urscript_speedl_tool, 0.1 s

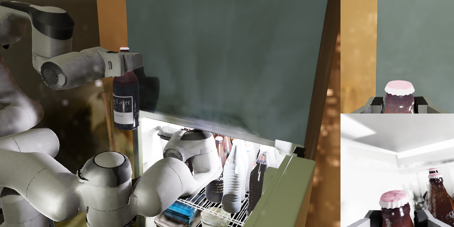R 72 434 1084, 23 7 97, 95 19 -23, 35. L -148 90 896, 48 -8 88, 88 0 -48, 33. Camera 684, 0 31 95, 100 0 0

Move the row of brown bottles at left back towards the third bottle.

speedl(in_tool([0.000, 0.001, 0.052, 0.01, 0.00, -0.03]), a=5) # right
rq_move(255) # right
speedl(in_tool([0.000, 0.000, 0.000, 0.00, 0.00, 0.00]), a=5) # left
rq_move(255) # left
